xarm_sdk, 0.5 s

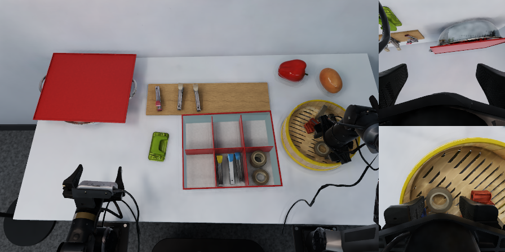R 276 -349 48, 2 -1 -100, 95 31 2, 64. L 173 299 145, 93 3 -37, 2 99 12, 100. Camera 10 15 854, 38 6 -92, 2 -100 -5
right.set_servo_cartesian([275.5, -348.6, 47.5, 179.0, 0.8, 107.9])
right.set_gripper_position(541)
left.set_servo_cartesian([172.6, 299.5, 144.8, 162.1, 66.9, 162.3])
left.set_gripper_position(850)

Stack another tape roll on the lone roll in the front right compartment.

right.set_servo_cartesian([268.7, -346.7, 40.4, 180.2, 0.0, 107.9])
right.set_gripper_position(319)
left.set_servo_cartesian([172.7, 299.3, 145.0, 162.3, 67.0, 162.4])
